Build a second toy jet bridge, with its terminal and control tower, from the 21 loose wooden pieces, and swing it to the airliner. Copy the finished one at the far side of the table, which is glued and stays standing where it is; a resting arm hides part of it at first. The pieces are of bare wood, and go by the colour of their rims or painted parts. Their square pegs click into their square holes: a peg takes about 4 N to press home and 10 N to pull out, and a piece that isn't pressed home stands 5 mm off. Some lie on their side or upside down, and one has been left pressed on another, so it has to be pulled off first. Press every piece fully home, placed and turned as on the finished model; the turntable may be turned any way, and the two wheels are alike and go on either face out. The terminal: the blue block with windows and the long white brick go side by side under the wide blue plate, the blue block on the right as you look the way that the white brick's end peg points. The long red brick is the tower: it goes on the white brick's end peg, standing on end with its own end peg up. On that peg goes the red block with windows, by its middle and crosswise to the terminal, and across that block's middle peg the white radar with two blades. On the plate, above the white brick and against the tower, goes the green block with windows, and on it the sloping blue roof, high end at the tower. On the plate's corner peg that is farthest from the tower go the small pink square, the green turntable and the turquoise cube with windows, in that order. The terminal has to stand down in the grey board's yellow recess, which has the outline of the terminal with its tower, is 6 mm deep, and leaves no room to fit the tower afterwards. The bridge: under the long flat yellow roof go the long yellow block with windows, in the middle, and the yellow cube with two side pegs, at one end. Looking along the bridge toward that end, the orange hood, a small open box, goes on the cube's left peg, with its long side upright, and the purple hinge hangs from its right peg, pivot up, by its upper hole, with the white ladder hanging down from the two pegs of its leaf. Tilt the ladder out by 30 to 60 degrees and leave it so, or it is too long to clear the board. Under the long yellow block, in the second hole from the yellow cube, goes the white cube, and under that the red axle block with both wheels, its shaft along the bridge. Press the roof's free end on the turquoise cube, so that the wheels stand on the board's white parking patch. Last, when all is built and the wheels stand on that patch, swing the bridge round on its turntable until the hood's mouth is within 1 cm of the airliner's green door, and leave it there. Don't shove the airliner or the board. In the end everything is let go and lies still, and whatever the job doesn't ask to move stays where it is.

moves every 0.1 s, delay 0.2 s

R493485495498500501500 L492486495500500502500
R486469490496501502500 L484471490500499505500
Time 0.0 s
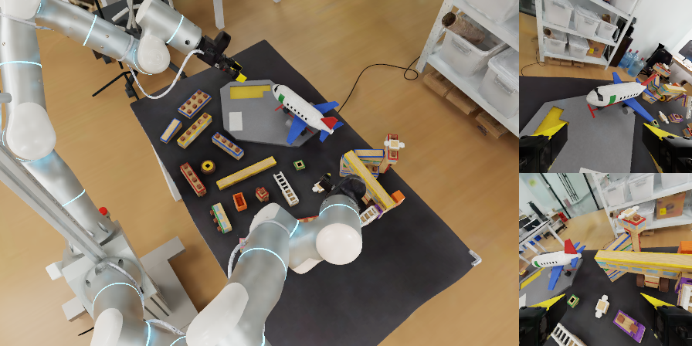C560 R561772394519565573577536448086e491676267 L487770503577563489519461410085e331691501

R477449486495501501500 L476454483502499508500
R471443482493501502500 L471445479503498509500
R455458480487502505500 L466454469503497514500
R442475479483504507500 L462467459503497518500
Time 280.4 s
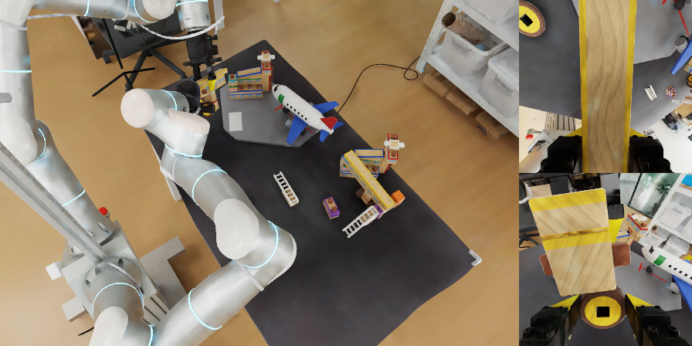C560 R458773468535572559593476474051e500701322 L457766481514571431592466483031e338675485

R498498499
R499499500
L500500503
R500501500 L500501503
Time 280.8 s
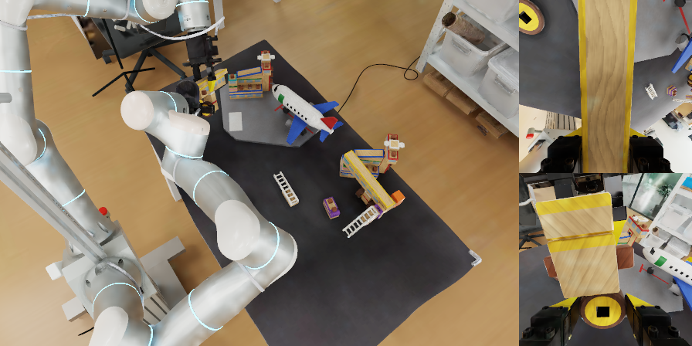C560 R458773468535572560594476475051e500701322 L457766480513571431592466482031e338675485

R501502499 L500501503
R502502498 L500500502
R502502497 L500500502
R502501498 L500500502
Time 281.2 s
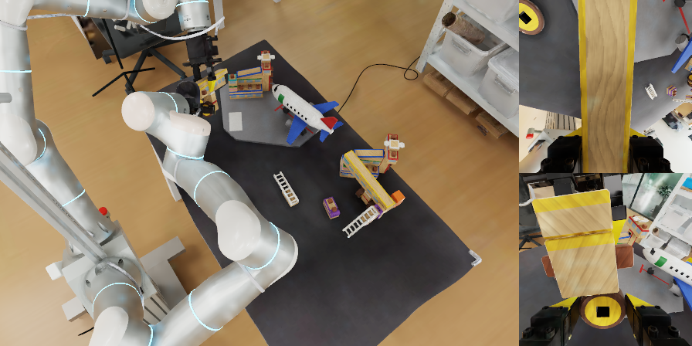C560 R458773468535571561594476475051e501701322 L457766480513571431592466482031e338675485

R503500498
R502499499
R502498500
R500499500
R499499501
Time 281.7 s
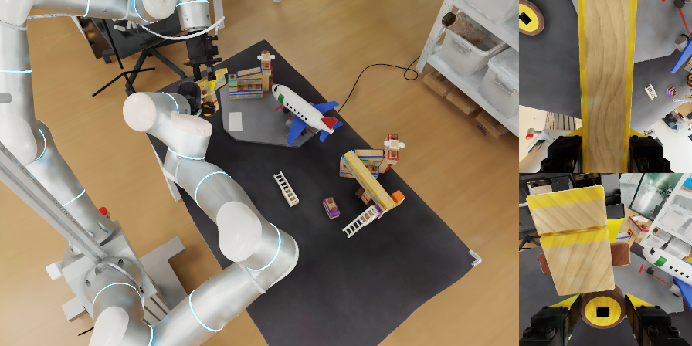C560 R459773468534571561594476475051e501701321 L457766480514571431592466483031e338675485

R498500500
R497500500
R499501500
R502502501
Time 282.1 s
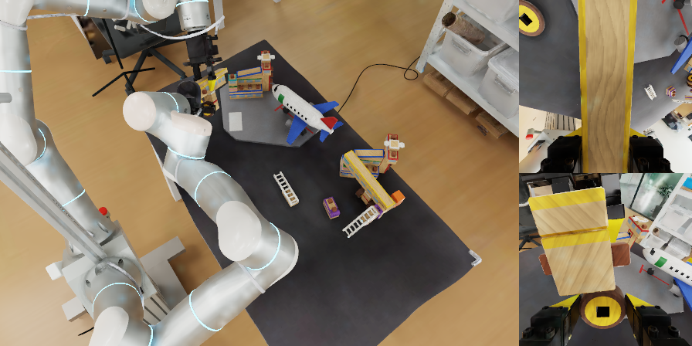C560 R458773468534571561594476475051e501701322 L457766480514571431592465483031e338675485

R502502501
R501502500
hold
hold
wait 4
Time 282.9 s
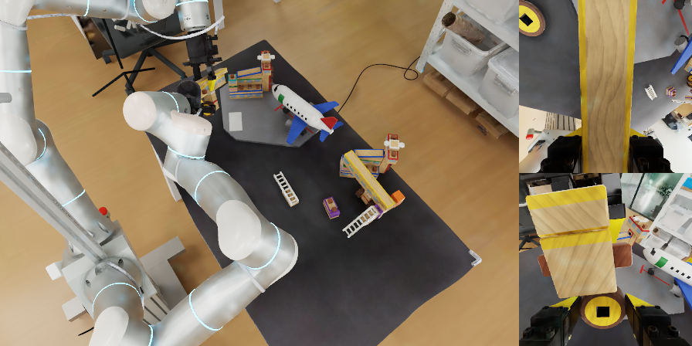C560 R458774469534571561594476475051e501702322 L457766480514571431592466483031e338675485

hold
R501501501501500500490
R501502503503499500490
R502503504502499498490
R503504504
R502502504499501500490
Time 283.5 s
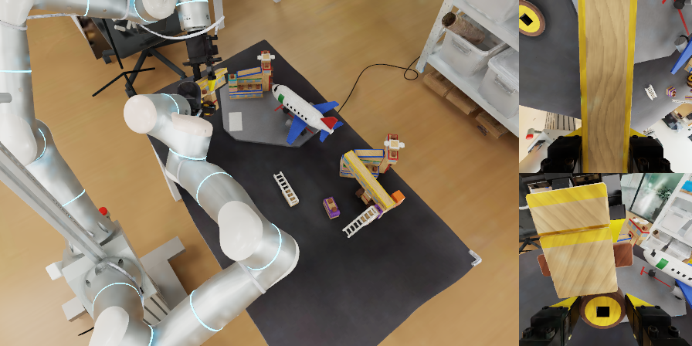C560 R459774469534569563594476475051e501703322 L457766481514571431592466483031e338675485

R502502503499501503490
R503501502500499502490
R503501502500497499490 L500500498
R503501502501499499490 L500499498
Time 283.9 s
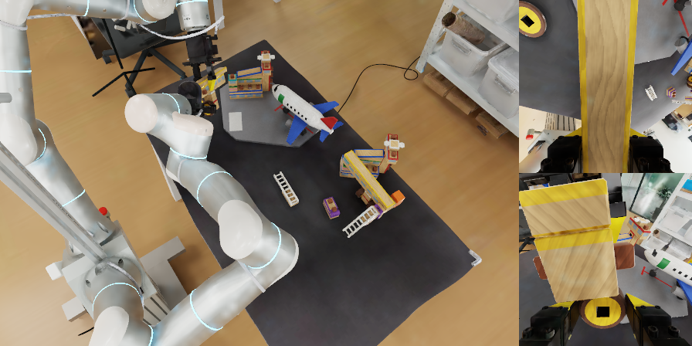C560 R459775470533570563594477476052e502703323 L457766481514571431592466483031e338675485

R502501501502502500490 L500499498
R502501501 L500500498
R502500501499501499490 L500500497
L500500498
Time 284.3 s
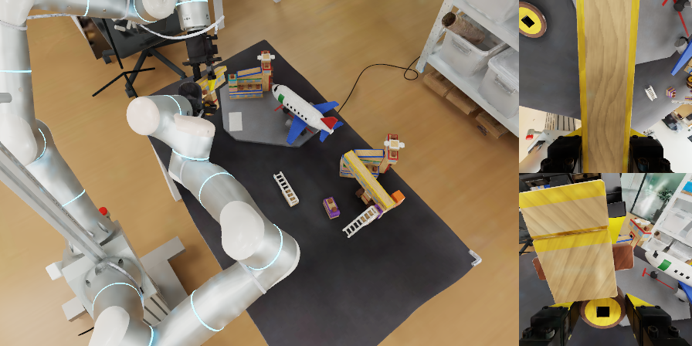C560 R459775471533569564594477475052e502704322 L457766481514571431592466483031e338675485

hold
R502500501
R502500501
R502500501
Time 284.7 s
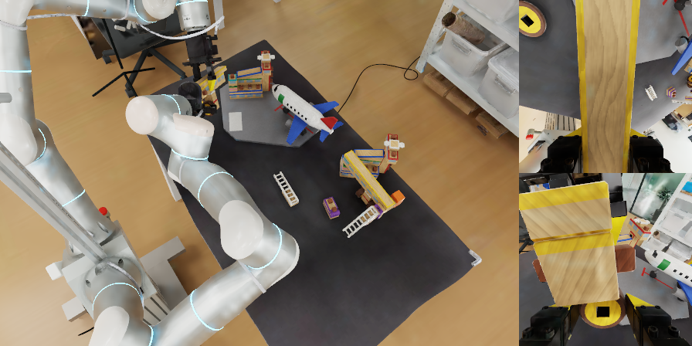C560 R459775470534569564594476475052e502704323 L457766481514571431592466483031e338675485

R502500501
R502500501
R502500501
R502500501
R502500501
R502500501
R502500501
hold
R501500501502499500490
R501501501505498499490
R501502502503499496490
R501502502500500494490
R500501503500501501490
R500501503500502509490
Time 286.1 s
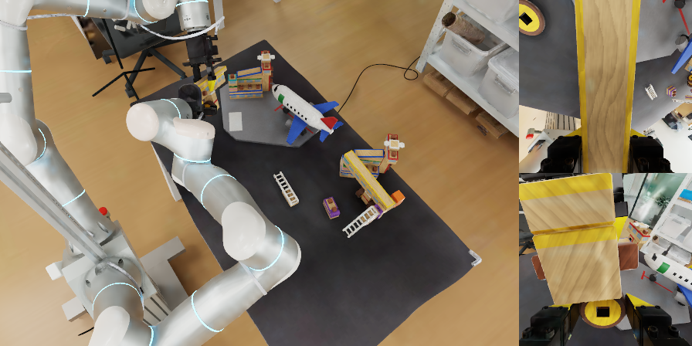C560 R459776471535566567593474476052e503705322 L457766480514571431592466483031e338675485

R502500503499498504490
R503500503499493496490
R502500502503498498490
R502500502506505504490
